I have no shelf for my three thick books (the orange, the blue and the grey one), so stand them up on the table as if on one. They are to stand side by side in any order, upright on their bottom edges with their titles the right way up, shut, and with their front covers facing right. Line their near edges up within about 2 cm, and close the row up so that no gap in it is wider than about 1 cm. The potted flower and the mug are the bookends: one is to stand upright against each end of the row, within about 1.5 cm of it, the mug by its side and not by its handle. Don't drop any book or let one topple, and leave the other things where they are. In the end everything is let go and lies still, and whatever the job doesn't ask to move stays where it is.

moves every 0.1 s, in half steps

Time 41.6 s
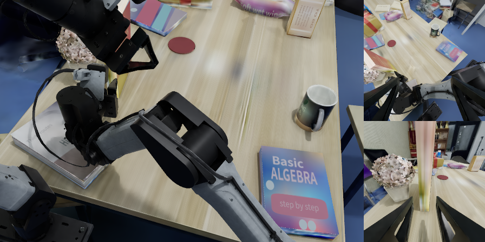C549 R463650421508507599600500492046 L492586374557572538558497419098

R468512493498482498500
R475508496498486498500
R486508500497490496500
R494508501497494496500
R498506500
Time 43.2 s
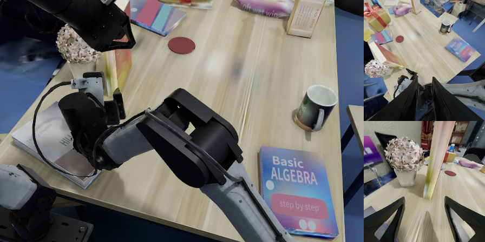C549 R460656415492521598599490510078 L485589384547576544565503424019

R490484473485476504500 L462536553499498520474
R495498468480478499500 L458538553497496519490
R498502472482480499500 L463538546497496517500
R498498472482480501500 L461542545495498517500
R499498468480480499500 L453546548493498517500
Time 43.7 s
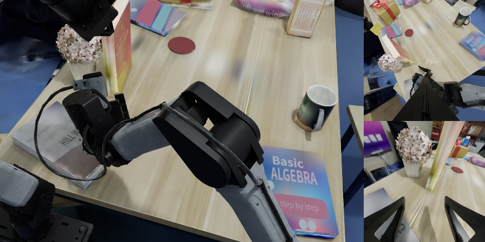C549 R460657408481536591596486525078 L476594395535581547570511430000

R498496472482482499500 L459546545490498516500
R498492472482482501500 L458552543488500514500
R499496470477480498500 L454554542488500514500
R500498472480482499500 L457550535490500512500
R500494472482482499500 L457556533488502512500
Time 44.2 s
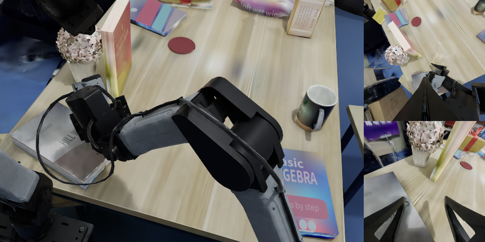C549 R461659400473551582590484540078 L465601404524586545573514433000

R504498471479480497500 L451558534485502510500
R506498475481482497500 L454556532485502510500
R504496475481482497500 L454562528485504508500
R508496472479480493500 L449566524483504509500
R506498475483482495500 L452562520485504506500
